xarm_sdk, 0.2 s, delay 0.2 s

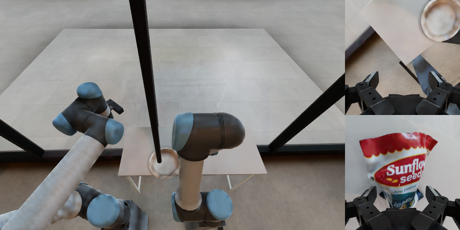R 433 -213 66, 25 -36 -90, 10 -92 39, 85. L 326 246 375, 0 -1 -100, -67 -74 1, 85. Camera -104 -31 1044, 62 -4 -78, -5 -100 1
right.set_servo_cartesian([433.0, -212.8, 66.1, 156.6, -10.8, 11.1])
right.set_gripper_position(850)
left.set_servo_cartesian([326.0, 246.1, 375.1, 179.5, -0.2, -42.2])
left.set_gripper_position(849)

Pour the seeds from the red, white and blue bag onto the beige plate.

right.set_servo_cartesian([433.0, -213.3, 63.4, 156.7, -10.8, 11.0])
right.set_gripper_position(810)
left.set_servo_cartesian([325.9, 246.2, 375.0, 179.4, -0.1, -42.2])
